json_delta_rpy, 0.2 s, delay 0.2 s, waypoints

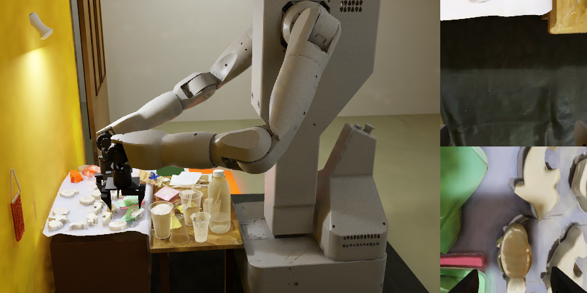R 674 -78 104, -4 21 -98, 99 13 -1, 51. L 594 209 202, -1 -17 -98, -100 5 0, 89. Base. Camera 451 1696 940, -10 -93 -34, -99 11 0

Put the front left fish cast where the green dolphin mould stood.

{"right": {"position": {"x": 3.9, "y": -10.5, "z": -15.0}, "rotation": {"roll": 0.5, "pitch": -0.3, "yaw": 0.3}, "grip": 0.58}, "left": {"position": {"x": 0.5, "y": -0.5, "z": -0.2}, "rotation": {"roll": 0.7, "pitch": -0.3, "yaw": 0.4}, "grip": 1.00}}
